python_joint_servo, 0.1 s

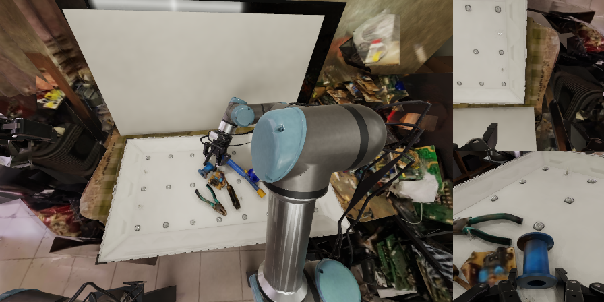R joints 92 -56 94 -91 -63 42, 477 -35 29, -54 45 -71, 72 68 -12, 50. L joints 72 -126 112 -103 -81 -15, 375 368 411, 47 1 -88, 1 100 2, 88. Camera 69 2 751, 55 -14 -82, -15 -99 7
right.servo_j([1.600, -0.981, 1.638, -1.586, -1.091, 0.729])
right.gripper.move(0.050)
left.servo_j([1.255, -2.204, 1.960, -1.794, -1.411, -0.260])
left.gripper.move(0.088)

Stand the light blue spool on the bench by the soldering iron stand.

right.servo_j([1.600, -0.989, 1.634, -1.574, -1.091, 0.729])
right.gripper.move(0.010)
